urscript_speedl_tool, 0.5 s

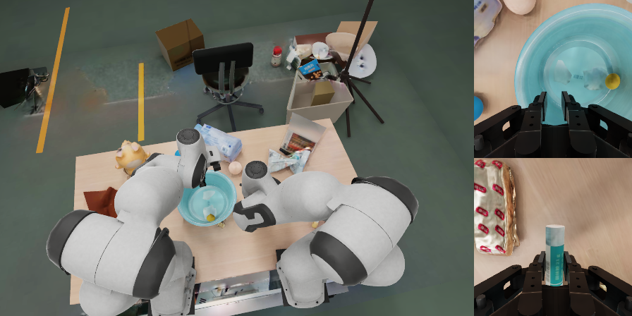R 51 1097 363, 0 100 -1, -33 -1 -95, 21. L -155 1036 449, 0 100 0, 29 0 -96, 20. Camera 1179, -1 89 47, 100 1 0

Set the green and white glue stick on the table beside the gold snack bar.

speedl(in_tool([0.000, 0.001, 0.049, 0.00, 0.00, 0.00]), a=5) # right
rq_move(254) # right
speedl(in_tool([0.000, -0.001, 0.001, 0.00, 0.00, 0.00]), a=5) # left
rq_move(195) # left
